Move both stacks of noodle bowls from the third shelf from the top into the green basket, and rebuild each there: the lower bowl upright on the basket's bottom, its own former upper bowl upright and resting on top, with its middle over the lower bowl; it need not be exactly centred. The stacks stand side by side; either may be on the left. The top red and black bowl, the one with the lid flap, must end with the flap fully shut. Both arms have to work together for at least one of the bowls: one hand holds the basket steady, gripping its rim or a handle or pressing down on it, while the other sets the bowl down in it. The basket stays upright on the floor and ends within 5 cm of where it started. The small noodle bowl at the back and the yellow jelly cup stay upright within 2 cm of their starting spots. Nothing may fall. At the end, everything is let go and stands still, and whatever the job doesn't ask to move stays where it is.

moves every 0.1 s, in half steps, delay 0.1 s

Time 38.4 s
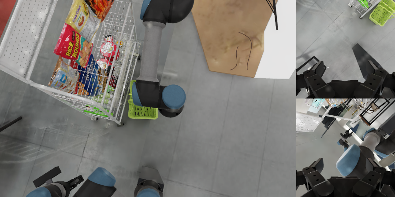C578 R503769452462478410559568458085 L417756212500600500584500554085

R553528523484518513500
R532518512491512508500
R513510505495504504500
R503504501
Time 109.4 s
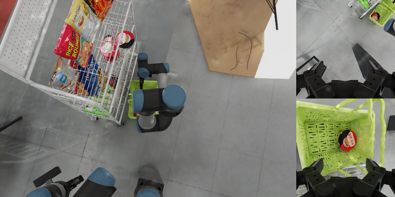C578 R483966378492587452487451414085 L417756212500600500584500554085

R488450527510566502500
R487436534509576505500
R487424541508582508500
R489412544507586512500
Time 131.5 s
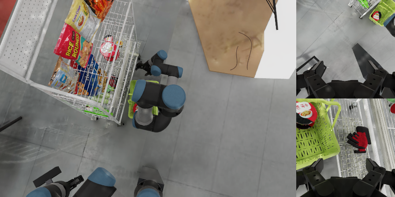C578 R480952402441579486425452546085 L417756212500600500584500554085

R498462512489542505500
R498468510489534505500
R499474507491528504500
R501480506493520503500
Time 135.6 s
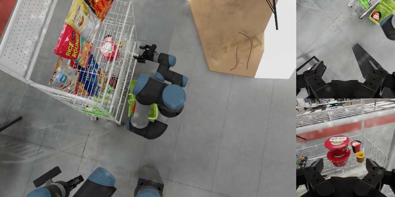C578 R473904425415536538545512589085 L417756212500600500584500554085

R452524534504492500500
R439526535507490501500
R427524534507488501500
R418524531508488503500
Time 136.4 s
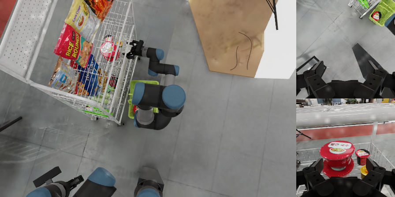C578 R444911435409529528531504595085 L417756212500600500584500554085

R414504498507488506500
R428504494505490507500
R443502494502492506500
R463502496502496504500
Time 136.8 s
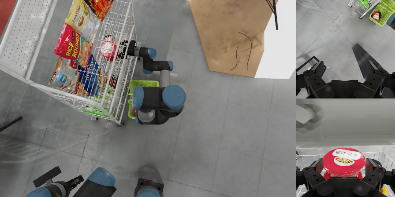C578 R433912434406525524526502597085 L417756212500600500584500554085

R482500499
R494502501
hold
hold
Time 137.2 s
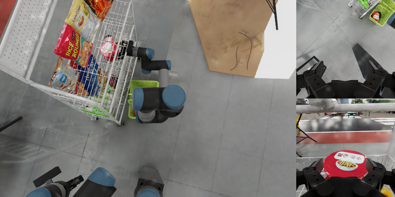C578 R431912434406524524525502597085 L417756212500600500584500554085

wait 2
R491504504
R471514515501500497500
R444524527500504496500
R420528537502506495500
R404524540501508497500
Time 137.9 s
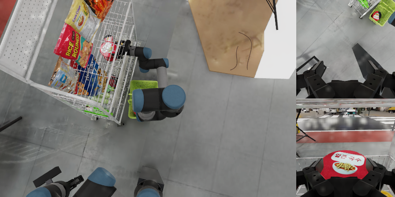C578 R421916439407526526527501596085 L417756212500600500584500554085

R396516537503508501500
R397504529502510504500
R412496519502508506500
R441494510502506504500
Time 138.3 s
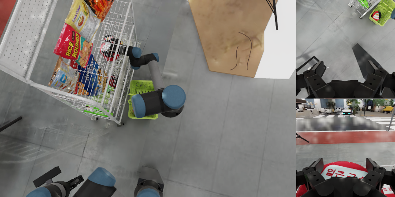C578 R404917444408524532533500595085 L417756212500600500584500554085

R474496505
R494498501
hold
hold
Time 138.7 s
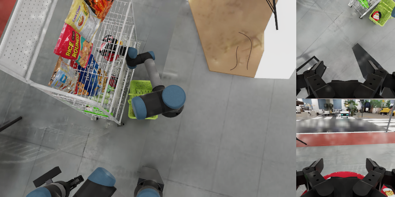C578 R402917444408524532533500594085 L417756212500600500584500554085

hold
R500500500500500500460
R500500500500500500460
R500500500500500500460
R500500500498500501476
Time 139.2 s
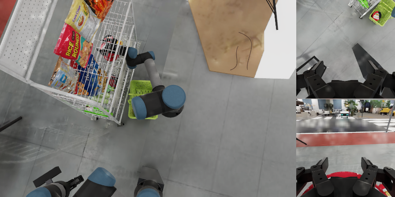C578 R402917444408524532533500594051 L417756212500600500584500554085

R500500500500500500492
hold
hold
hold
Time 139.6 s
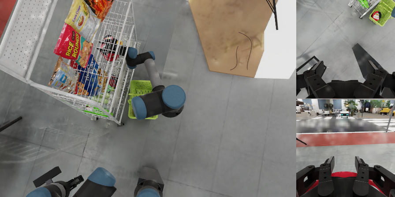C578 R402917444408524532533500594042 L417756212500600500584500554085

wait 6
R498502501
R498504501
R496504502497500499500
R496504502
R496504502497500497500
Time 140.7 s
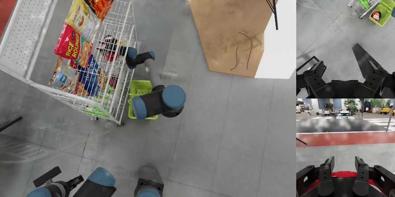C578 R401917444409525532533501594042 L417756212500600500584500554085

R496504502
R498504501
R497506499499500498500
R499506498500500496500
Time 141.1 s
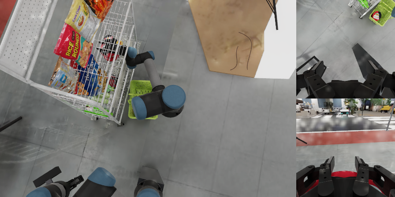C578 R401918445409526532533501594042 L417756212500600500584500554085

R499506498
R501508497
R499508498
R499508498
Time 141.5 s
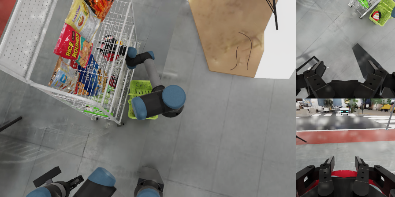C578 R401919445409527532533500594042 L417756212500600500584500554085

R500506500
R500506500
R500506500
R500500500
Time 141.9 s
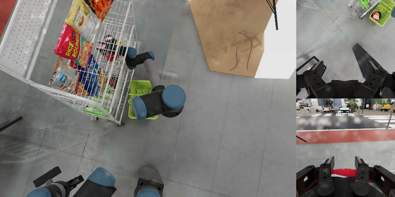C578 R401919445409527532533500594042 L417756212500600500584500554085

hold
hold
R500504500
R500504500
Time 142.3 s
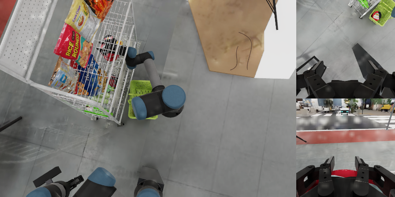C578 R401919445409527532533500594042 L417756212500600500584500554085

R511504495
R522502490
R532500488
R526502491
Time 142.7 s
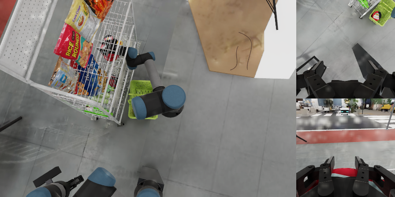C578 R403919443409527532533500594042 L417756212500600500584500554085

R526502491
R525502491
R528502490
R525504491
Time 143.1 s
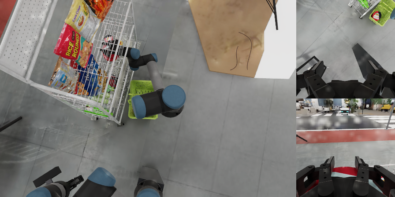C578 R408919442409527532533500594042 L417756212500600500584500554085

R523504492
R521504493
R519504494
R519504494
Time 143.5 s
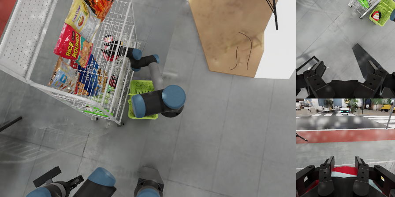C578 R411919441409527532533500594042 L417756212500600500584500554085

R517504495
R517504495
R514504496
R513504494
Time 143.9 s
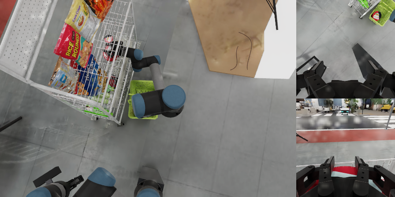C578 R413919440409527532533500594042 L417756212500600500584500554085

R511504495
R511504495
R512504497
R510504498
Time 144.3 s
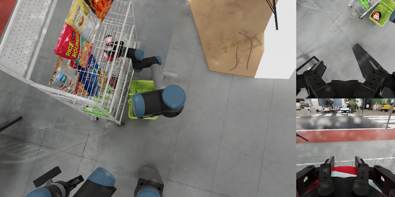C578 R414919440409527532533500594042 L417756212500600500584500554085

R507504497
R506504498
R504494498501500502540
R504484498501500502540
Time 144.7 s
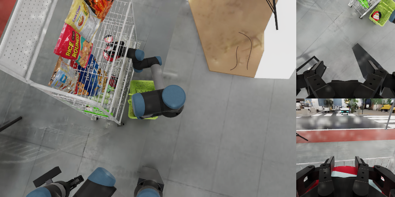C578 R415918439409527532533500594044 L417756212500600500584500554085

R504486498501500502540
R504492500498502501527
R503500501498502501515
hold
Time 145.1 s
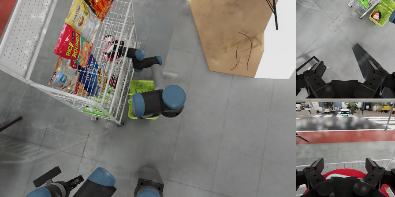C578 R415916439409526532534500594084 L417756212500600500584500554085

hold
hold
R510502493504498498500
R534500479511494495500
R564496457523492492500
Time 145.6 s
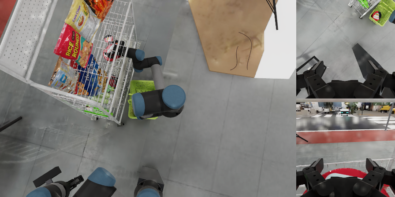C578 R417917438409526532532498595085 L417756212500600500584500554085

R581486441531490491500
R582480432533490490500
R567474438527490492500
R546480456520494496500
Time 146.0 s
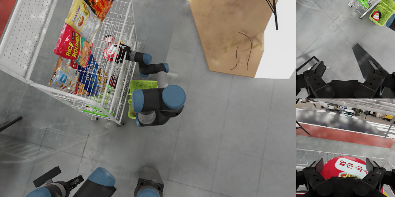C578 R431913427408526531525478594085 L417756212500600500584500554085

R522488480510496498500
R507496495
hold
hold
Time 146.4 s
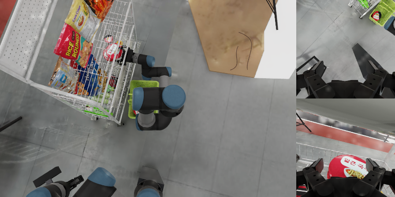C578 R434912424408525530524474594085 L417756212500600500584500554085

hold
R502500499
R503502501504500498500
R505504502507498497500
R508506503513498494500
R512510503518496492500
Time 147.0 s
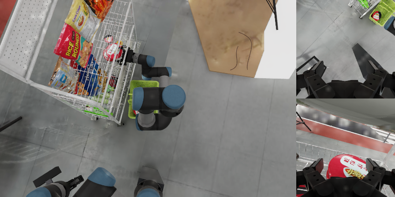C578 R434912425408526530522469593085 L417756212500600500584500554085

R515510504521496489500
R518512505525494487500
R519514505527494486500
R522516506530492485500
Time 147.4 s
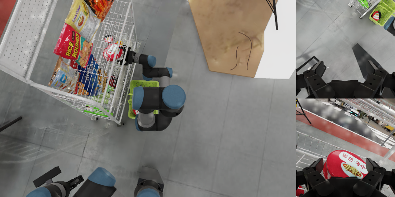C578 R438915425409528531515452586085 L417756212500600500584500554085

R524516505532490484500
R524516505534490483500
R525518502534490483500
R525518502536488482500
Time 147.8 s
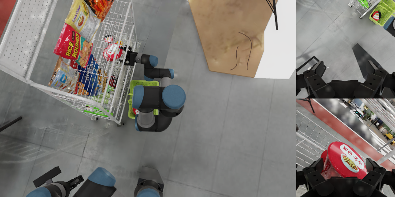C578 R441918426410531532505436576085 L417756212500600500584500554085

R525518502536488482500
R525518502538486481500
R526518500536488482500
R525518498536486482500
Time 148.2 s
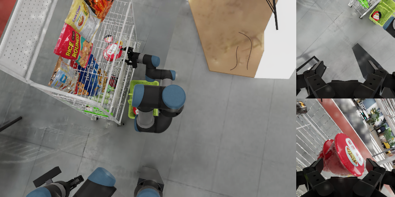C578 R446921426411534532489418557085 L417756212500600500584500554085

R523516499534486483500
R523516499534486483500
R521514498533488486500
R520514496531488486500
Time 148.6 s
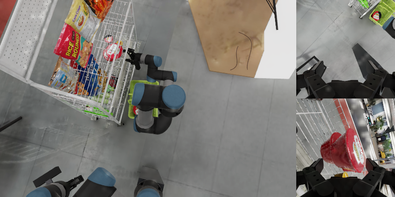C578 R450924426412536532478411539085 L417756212500600500584500554085

R518514496528488488500
R518512496525488487500
R514510498521490489500
R512508497520492491500
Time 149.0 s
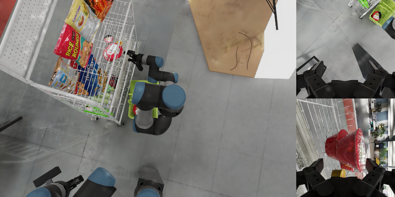C578 R453926425413538531468408522085 L417756212500600500584500554085

R510508498515494494500
R507506497511496495500
R506504498506498498500
R504502498
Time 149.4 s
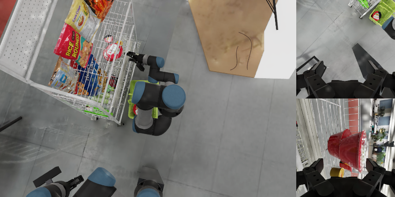C578 R454927425413538531465407513085 L417756212500600500584500554085

hold
hold
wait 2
R489506505499498498500
R464512518
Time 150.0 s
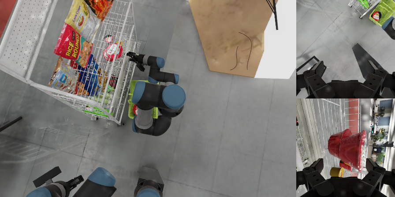C578 R453927425413538531464408513085 L417756212500600500584500554085

R430516530498498496500
R408514538
R401506534
R425500524
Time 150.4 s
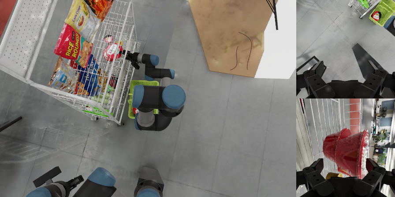C578 R440930431413540530463408514085 L417756212500600500584500554085

R461498510
R488500503
hold
hold
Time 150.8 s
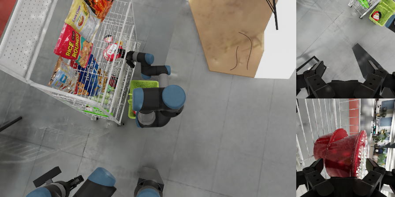C578 R435929432413540530463408514085 L417756212500600500584500554085

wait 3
R500500500500500500473
R500500500500500500473
R500500500500500500476
R500500500500500500485
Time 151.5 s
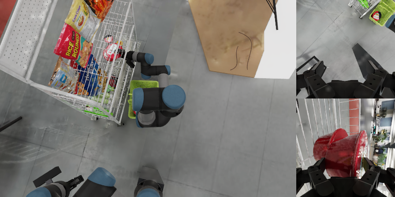C578 R435929432413540530463408514073 L417756212500600500584500554085

R500500500500500500485
R500500500500500500485
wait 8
R500488500
R500478500
R515468495
R528466490
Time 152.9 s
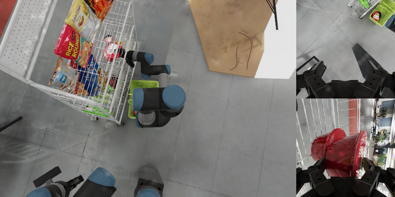C578 R436926432413540530463408514073 L417756212500600500584500554085

R526476489
R510488493
R502498499
hold
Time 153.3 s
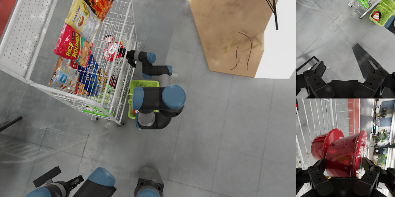C578 R439924431413540530463408514073 L417756212500600500584500554085

hold
R511496500502502499490
R534486503503506497490
R568476505502510490490
R598462505501516487490
R620450496500518485490
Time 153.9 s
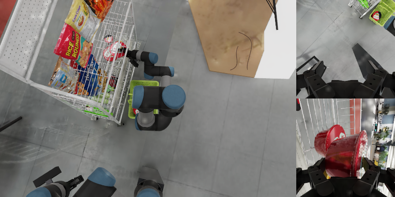C578 R451919432418544536458410516073 L417756212500600500584500554085

R633440484499520483490
R635430470498520481490
R627424456498520481490
R614422446497518484490
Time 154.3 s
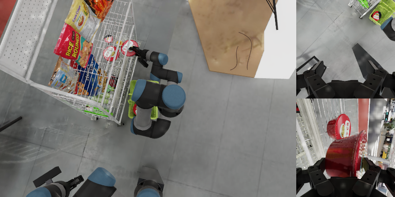C578 R475906426429554545451416522073 L417756212500600500584500554085

R595424443495516485490
R575432446496512486490
R552444453496508491490
R530464469498504494490
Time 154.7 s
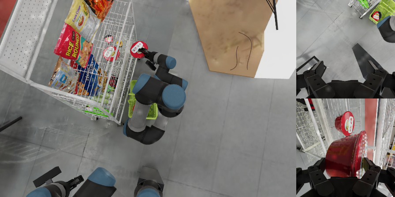C578 R487895418436560549447420527073 L417756212500600500584500554085

R513484485
R505496496
hold
hold
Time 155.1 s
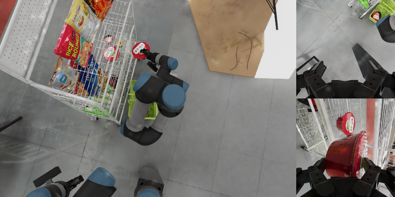C578 R489893416437561549446421529073 L417756212500600500584500554085

hold
R497486499502500504490
R489456500503496512490
R478416501505494522490
R473384499508492527490
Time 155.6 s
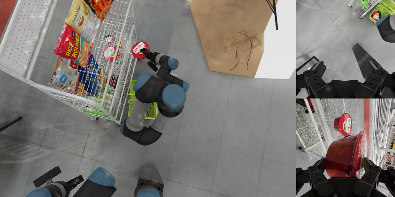C578 R487887416432556548451417527073 L417756212500600500584500554085

R472372497509492531490
R477384497509494526490
R484418498506498519490
R493460499503500507490
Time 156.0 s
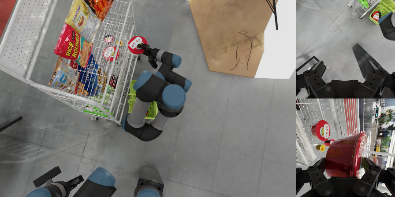C578 R482866415422541548465409521073 L417756212500600500584500554085

R500488500
hold
hold
hold
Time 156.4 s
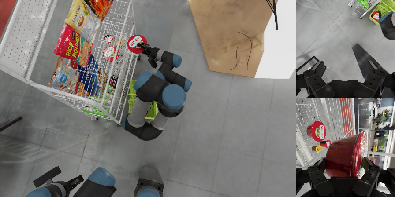C578 R482865415422540548465408521073 L417756212500600500584500554085

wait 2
R497502503
R491510510499498498490
R483522521497496497490
R472532530496496495490
R459538537493496494490
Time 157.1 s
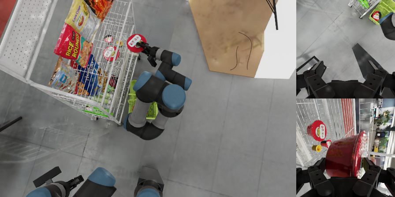C578 R479868419422543546463410521073 L417756212500600500584500554085

R448540542495496493490
R441538545496496495490
R436536543
R434530539
